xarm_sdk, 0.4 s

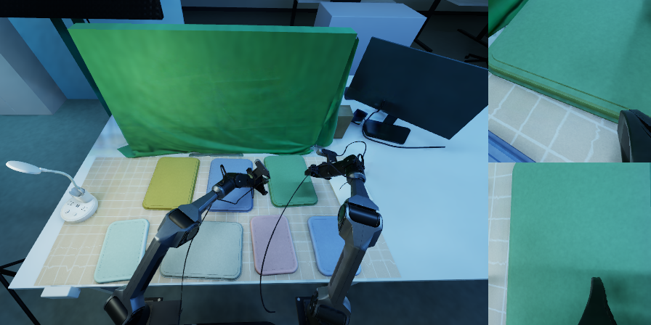R 521 -369 94, 42 36 -83, 7 -93 -37, 54. L 495 -154 66, 41 -65 -64, -87 -49 -5, 0. Camera -43 -36 870, 63 -2 -78, 0 -100 2
right.set_servo_cartesian([520.8, -368.8, 94.4, -156.0, -24.6, -6.5])
right.set_gripper_position(456)
left.set_servo_cartesian([495.0, -153.6, 65.5, -175.2, -50.3, -64.2])
left.set_gripper_position(0)

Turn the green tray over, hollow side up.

right.set_servo_cartesian([520.5, -386.4, 70.6, -158.9, -23.6, -3.6])
right.set_gripper_position(462)
left.set_servo_cartesian([492.0, -161.4, 57.6, -178.5, -49.1, -58.9])
